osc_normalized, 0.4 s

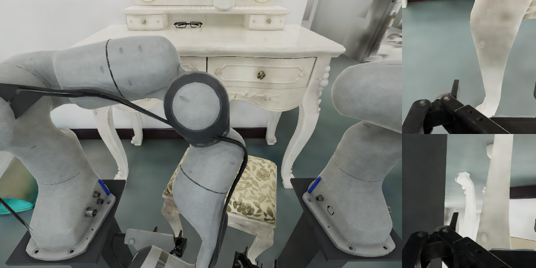R -63 -167 239, 81 -40 -44, 44 90 0, 87. L 29 141 224, 87 -13 -48, -15 -99 0, 88. Camera -348 29 952, 79 -1 -61, -1 -100 0

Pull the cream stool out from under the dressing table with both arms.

[-0.001, -0.002, 0.002, 0.000, 0.000, 0.000, -0.99, 0.000, 0.002, 0.002, 0.000, 0.000, 0.000, -1.00]
